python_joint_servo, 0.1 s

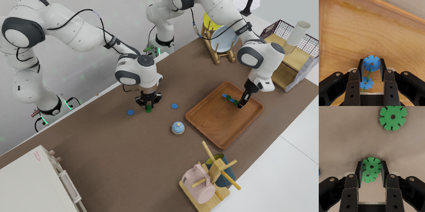R joints 62 13 -15 -128 4 140 -106, 361 -15 13, -1 -1 -100, 47 88 -1, 32. L joints -24 32 19 -94 -31 123 -3, 683 353 37, 1 -26 -96, 32 -91 25, 32. Camera 877 -376 957, -42 36 -83, 65 76 -1
right.servo_j([1.080, 0.225, -0.260, -2.226, 0.075, 2.446, -1.857])
right.gripper.move(0.032)
left.servo_j([-0.412, 0.565, 0.333, -1.641, -0.536, 2.141, -0.050])
left.gripper.move(0.032)

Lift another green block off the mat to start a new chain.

right.servo_j([1.101, 0.183, -0.259, -2.299, 0.056, 2.492, -1.815])
right.gripper.move(0.022)
left.gripper.move(0.000)
